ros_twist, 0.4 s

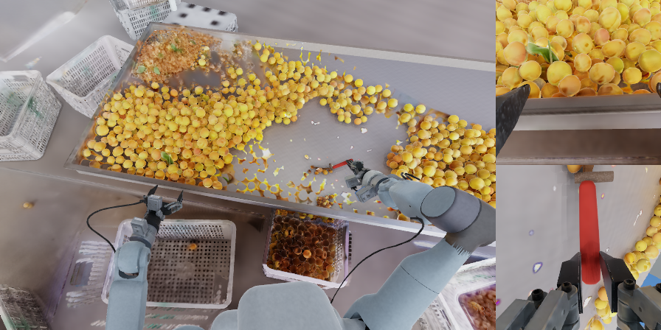R 623 -417 446, 79 13 -60, 50 45 74, 17. L 539 323 522, 92 -27 -29, -29 -96 -2, 101. Camera 54 55 1492, 50 -3 -87, -9 -100 -1

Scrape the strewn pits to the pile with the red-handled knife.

right_twist: {linear: {x: -0.046, y: 0.006, z: -0.001}, angular: {x: 0.01, y: 0.00, z: 0.05}}
right_gripper: {position: 0.000}
left_twist: {linear: {x: 0.000, y: 0.000, z: 0.000}, angular: {x: 0.00, y: 0.00, z: 0.00}}
left_gripper: {position: 0.101}
